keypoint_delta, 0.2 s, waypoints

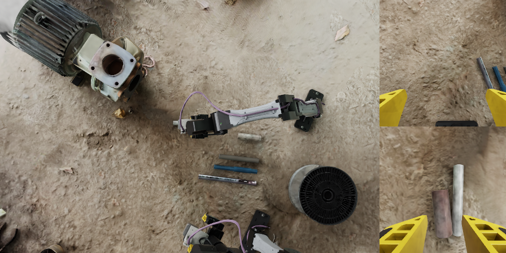R 13 1311 110, -44 90 1, -3 -2 100, 41. L 32 1093 -282, -43 88 20, 45 1 89, 94. Camera 1404, 0 100 9, 100 0 0

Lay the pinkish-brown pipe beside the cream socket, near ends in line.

R500514500509503500508505491 L500500500
